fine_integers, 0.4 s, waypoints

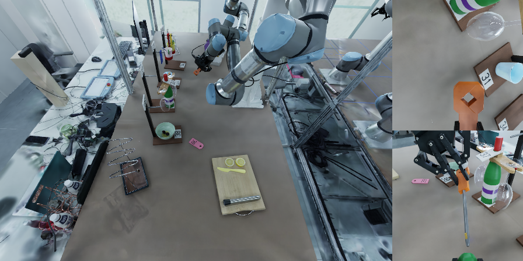R 306 -154 272, 39 67 -63, 86 -51 0, 24. L 401 16 274, 33 -40 -85, 74 -44 50, 22. Camera 403 1107 996, 1 -59 -80, -100 -4 2
30627,-15429,27235,-21780,-12412,-10291,2414,40142,1584,27434,22904,12282,1442,2156

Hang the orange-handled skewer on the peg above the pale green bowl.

31079,-15057,26924,-21837,-12465,-10266,52,40150,1561,27454,22895,12306,1439,10
